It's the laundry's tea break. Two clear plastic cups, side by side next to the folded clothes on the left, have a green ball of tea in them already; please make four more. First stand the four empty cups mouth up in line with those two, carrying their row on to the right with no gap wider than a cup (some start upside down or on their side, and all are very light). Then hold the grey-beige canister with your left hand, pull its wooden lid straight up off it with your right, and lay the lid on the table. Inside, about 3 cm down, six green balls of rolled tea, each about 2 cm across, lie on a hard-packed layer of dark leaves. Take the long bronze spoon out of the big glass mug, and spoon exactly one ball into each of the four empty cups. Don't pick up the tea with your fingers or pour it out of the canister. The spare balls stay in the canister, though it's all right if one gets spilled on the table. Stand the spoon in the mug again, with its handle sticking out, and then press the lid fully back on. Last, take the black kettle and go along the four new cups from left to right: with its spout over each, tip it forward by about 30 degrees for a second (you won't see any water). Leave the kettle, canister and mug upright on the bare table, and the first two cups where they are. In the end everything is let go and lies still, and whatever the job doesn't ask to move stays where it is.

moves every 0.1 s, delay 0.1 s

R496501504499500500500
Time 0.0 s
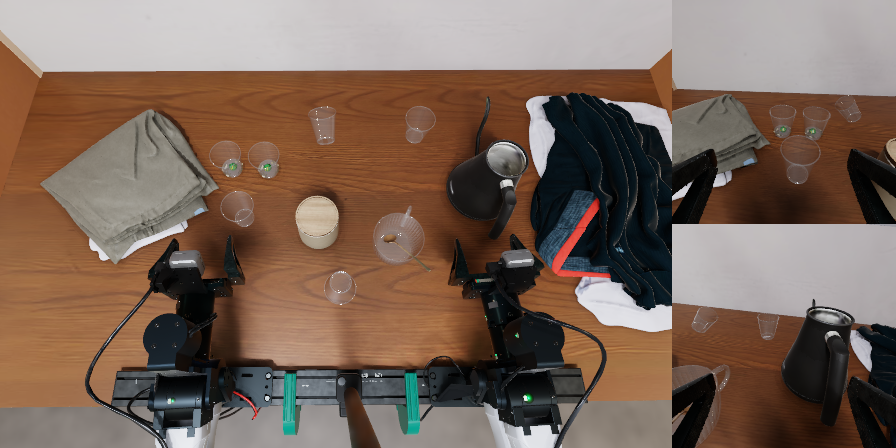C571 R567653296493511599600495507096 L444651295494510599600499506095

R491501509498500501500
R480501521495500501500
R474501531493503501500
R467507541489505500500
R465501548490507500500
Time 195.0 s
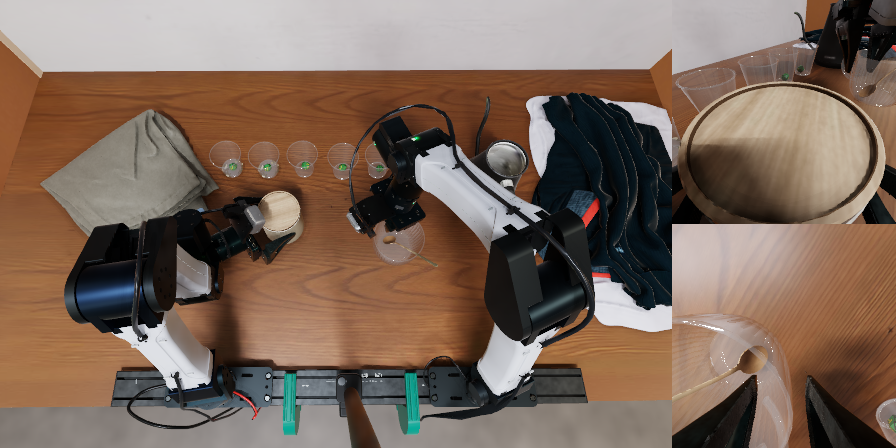C571 R528681312486598489451503587036 L474680317581520555555502417094

R498508497 L498506502497497500500
R498506498499500499495 L495502498497498501500
R499504499499501499495 L491496495499499501500
R497490502502501500490 L486491492
R496477505504500501490 L484489489503500502500
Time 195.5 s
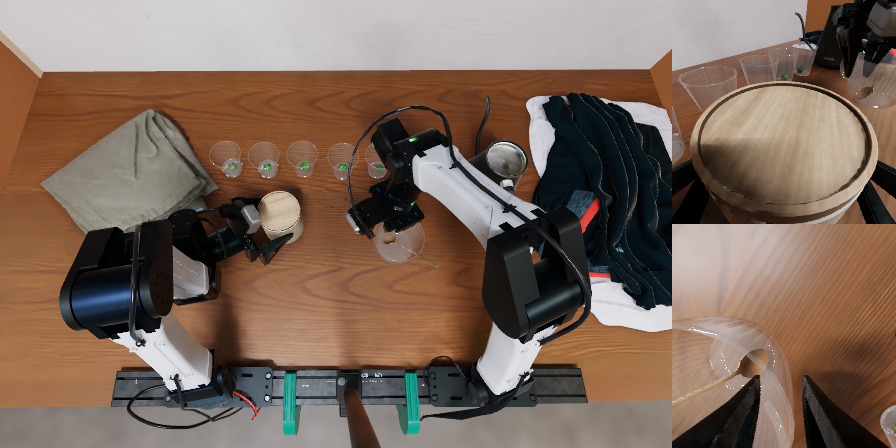C571 R527682312486598488451504587029 L473679316582520554556500417094

R493477497503500501490 L480488486503500502500
R491477488503500501490 L476485485504500503500
R484481478503500501490 L470475480504495504500
R481487469503501501492 L466465479506491506500
R479493463502502500494 L467455480501477510500
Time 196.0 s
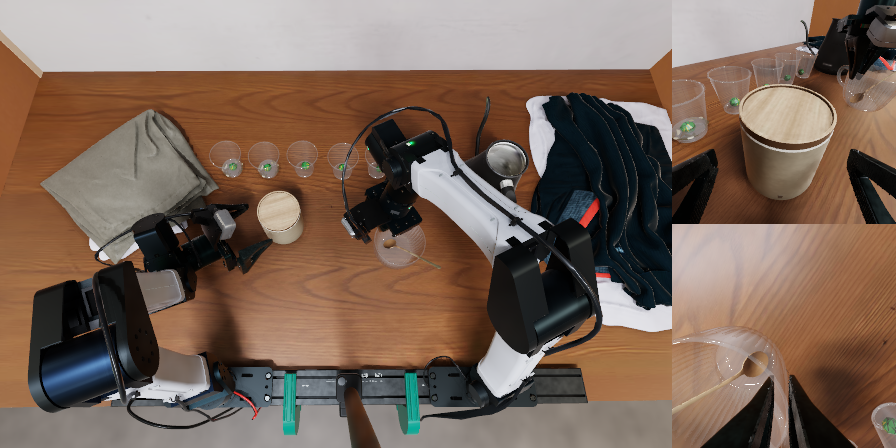C571 R524678307486598489450503586010 L462671309579521557560493420094

R477493461501503501495 L471455480493466512500
R478493462501503501495 L472449482488457512500
R478493462501504501495 L466447488484450510500
R478493462501504501495 L459446494484447509500
R478493462501504501505 L454443495486446509500
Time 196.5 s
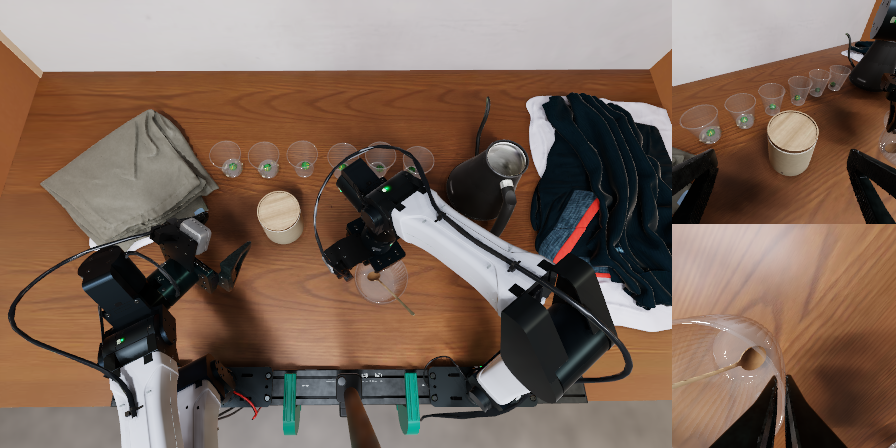C571 R516678290487599489448503585007 L455645298548533581586499449094

R480493466501505501500 L455462496487452506500
R482494469501505501500 L457475497490458505500
R487497479501505502500 L465490499492470504500
R491501486501504502500 L473498500495479503500
R497509493500504500500 L478508501495485503500
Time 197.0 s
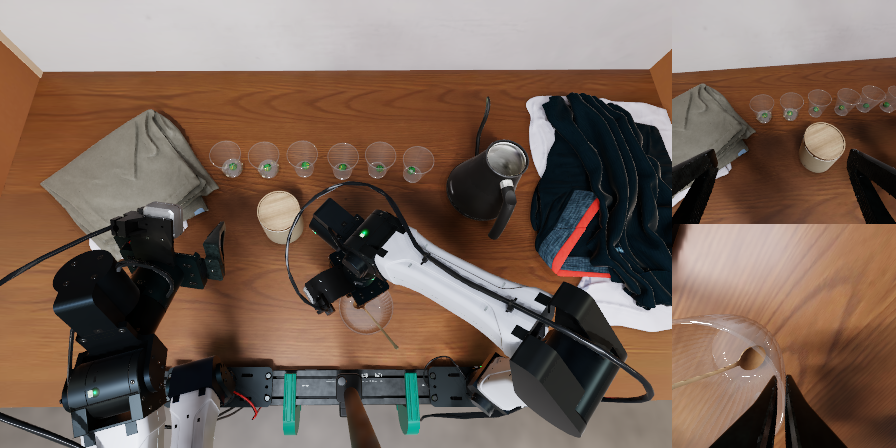C571 R509678278487599490449502586007 L446630296511544589599500488094

R499518494498502498500 L482517501494489502500
R501517494497502497500 L485516501494491502500
R502517493497501497500 L488516501494493502500
R503513496498500498500 L489516501494494501500
R504509498499500499500 L490515501494494501500
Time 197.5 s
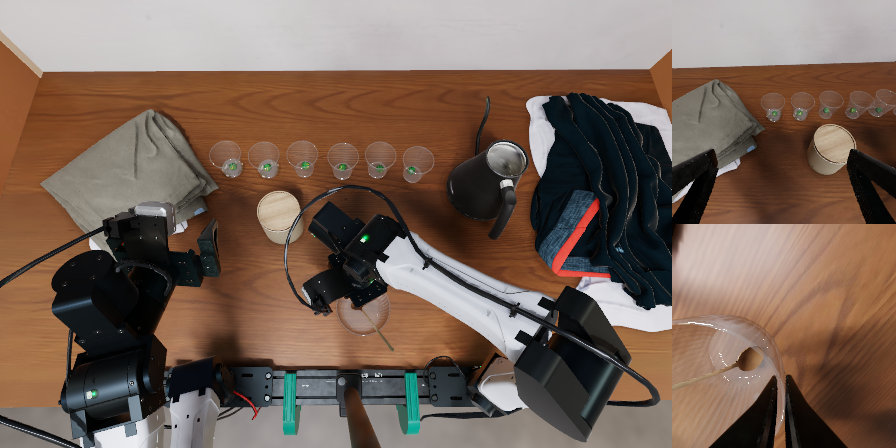C571 R508678278485599492451500587007 L444630296505545589600500494094

R503509498 L490516501494494501500
R503509498 L490515501495494501500
R503509498499500499528 L491515501495495501500
R503509498499500499528 L491515500494495502500
R503506498498500498515 L491516500494495502500
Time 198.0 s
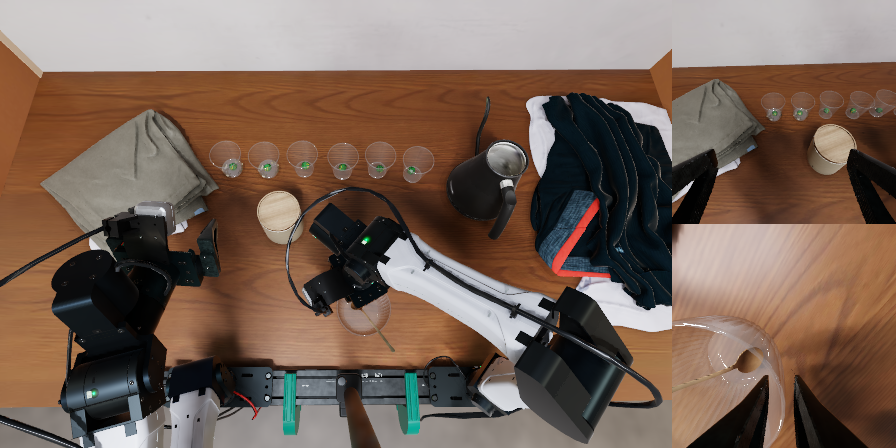C571 R508679277485599492451500587027 L444630296505545589600500494094

R500503500 L490515501495494502500
R500503501 L490515501495495502500
R500502501 L491515500495495502500
L491515500495495502500
L490515501494494502500
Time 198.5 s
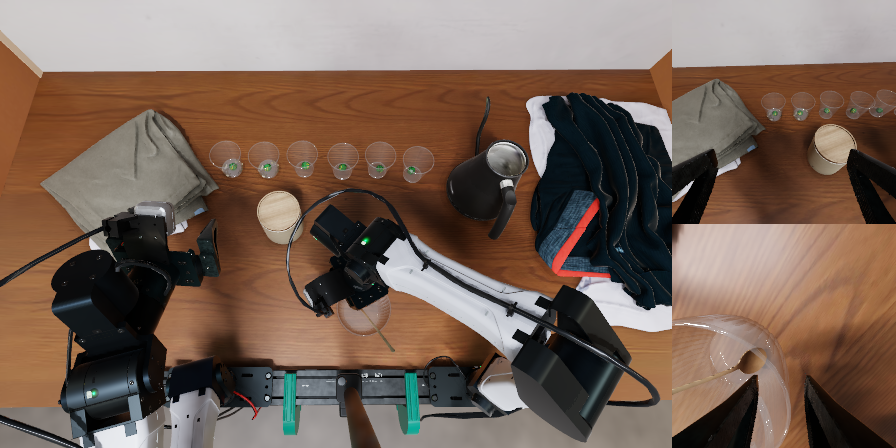C571 R509680277486599491451501587034 L444630296505545589600500494094

L491515501494495502500
L491515501495495502500
L491515501495495501500
R498499501 L491515500495495501500
R498498501 L491515500495495502500
R498498501 L491515500495495502500
R498498501 L491515500495495502500
R498498501 L491515500495495502500
R498498502 L491515500495495502500
R498498502 L491515500495495502500
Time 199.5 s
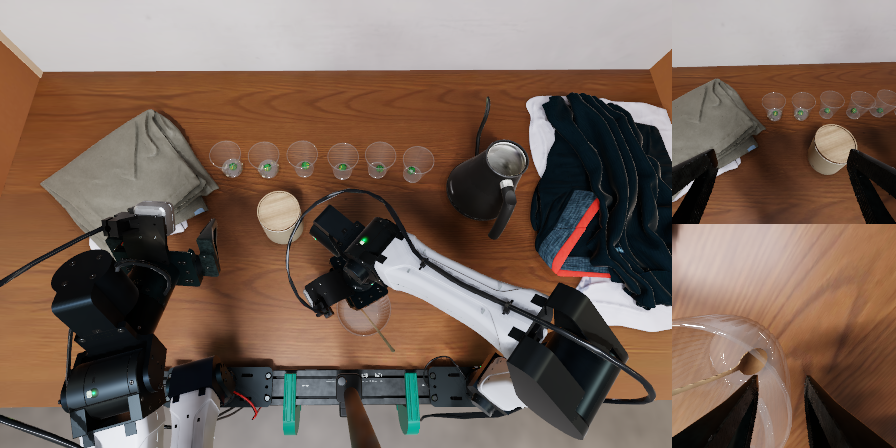C571 R509680277487599490451502587034 L444630296505546589600500495094

R498498502 L492512501495495502500
R498498501 L494509501496497501500
R498499501 L496506500497498500500
R498499501 L499504500
L499504500
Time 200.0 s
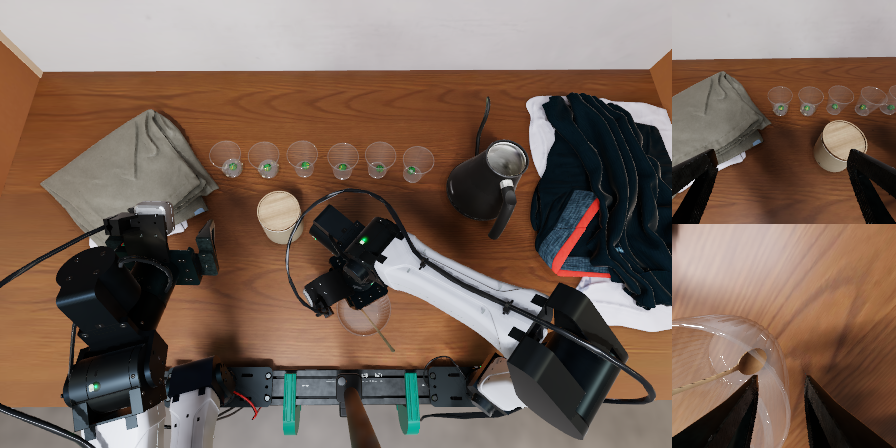C571 R509680277487599491451502587034 L442633296501548588600501498094

L499504500
L500504500
L500504500
L499504500
L499504500
L500504500
L500504500
L500504499
R499490502501500501500 L500504499
R497480504 L500504500
R498468504 L500504500
R500460503 L500504500
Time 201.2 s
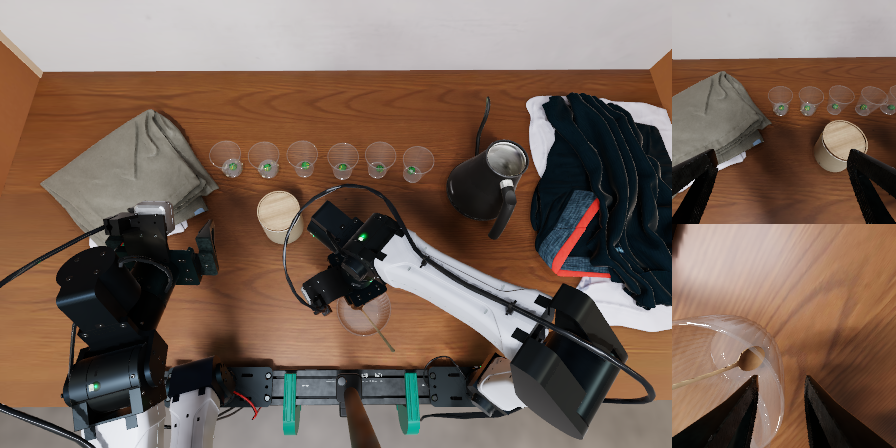C571 R508677278487599490451502587034 L442633296501548588600501499094

R509453505503506507531 L500504500
R516446507505513512531 L500504499
R535456512508525518515 L500503499
R547471515510533522500 L500503499
R559485513509538523500 L500502500
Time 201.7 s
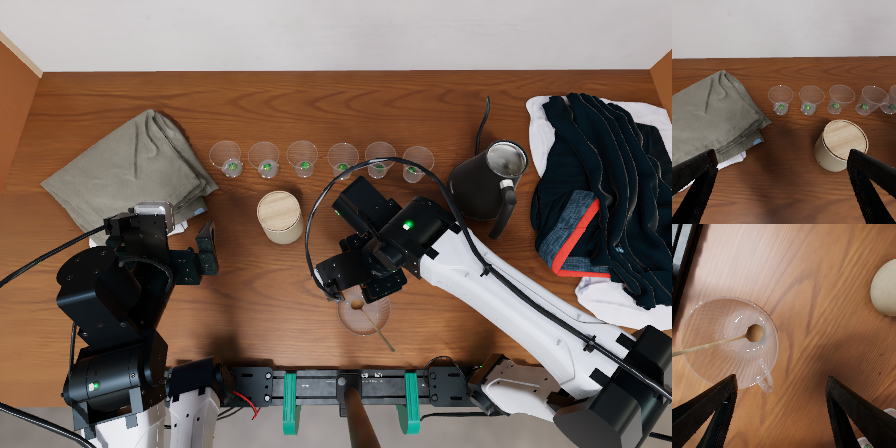C571 R514659282473596500465490593065 L441633296501549587600501499094

R560489512507540523500 L500502500
R557488512507539524500 L500502500
R554487512508539525500
R553488512508538526500
R552489512508537528500
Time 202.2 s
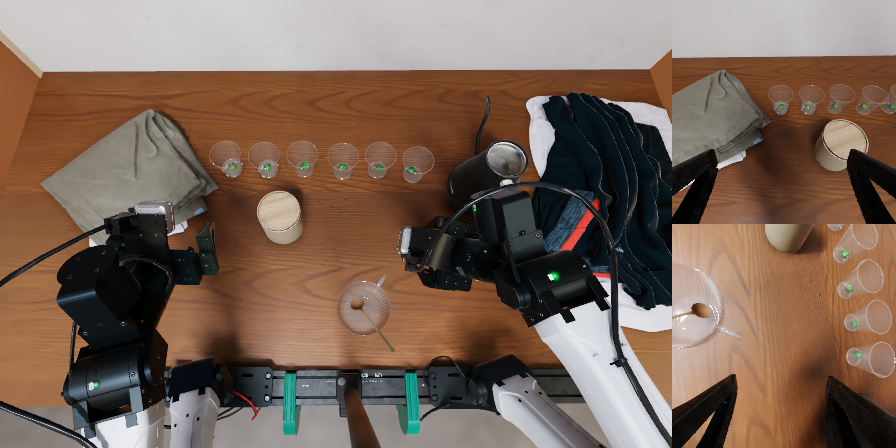C571 R540651292455580539525469592065 L441633296501549587600501499094

R551489512508536529500
R549490511508535529500
R548489512509535530500
R548490512509535531500
R551492512508536532500
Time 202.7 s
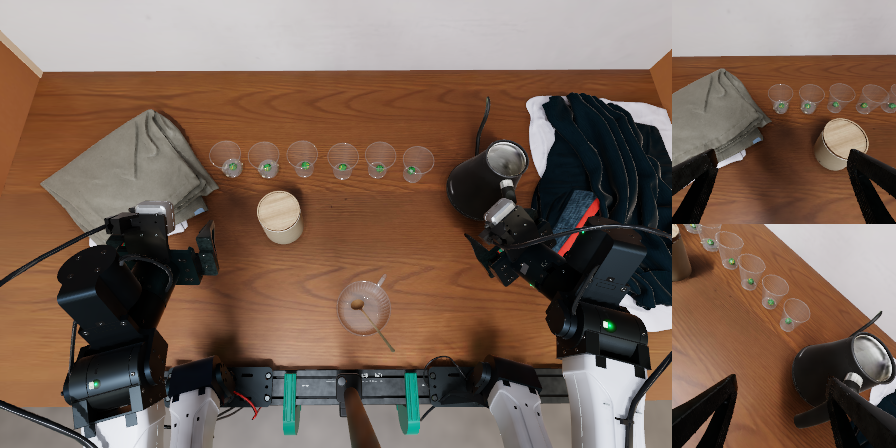C571 R565643301464553577577470556065 L441634296501550587600501499094

R553495512507538533500
R546507517506533531500
R538521521504529529500
R525533517499521522500
R517540512494515517500
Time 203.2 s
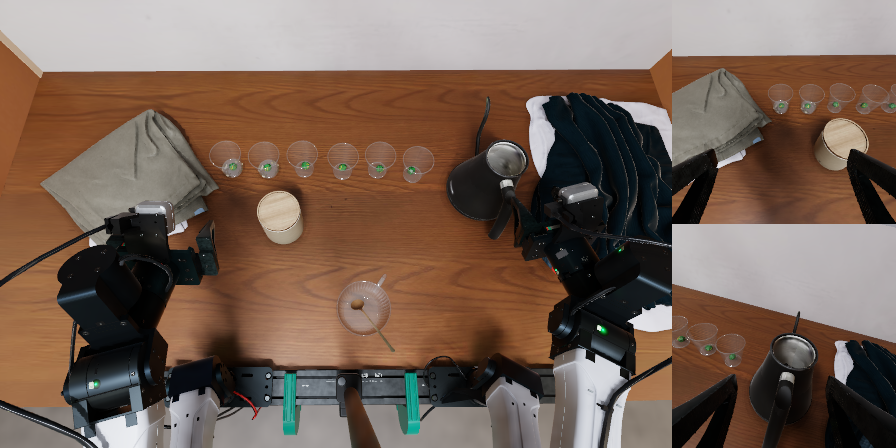C571 R584637311486528595598489518065 L441634296501550587600501499094

R509529505495510510500
R504519500497506506500
R502511497498505503500
R501511497498504503500
R500510497498503502500
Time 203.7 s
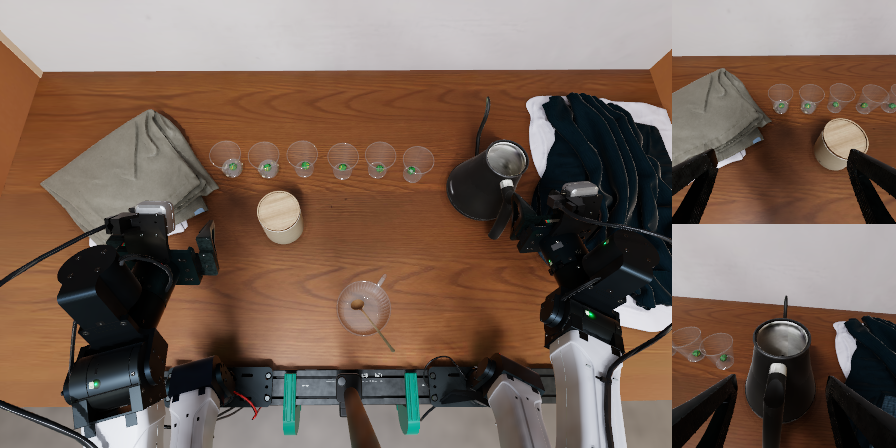C571 R587644314492531595600500509065 L441634296501550587600501499094

R500510497498502502500
R500510497498502502500
R500510497498502502500
R500510497499502502500
R500509497499502502500
R500510496498502502500
R500510496498503502500
R500510496498503502500
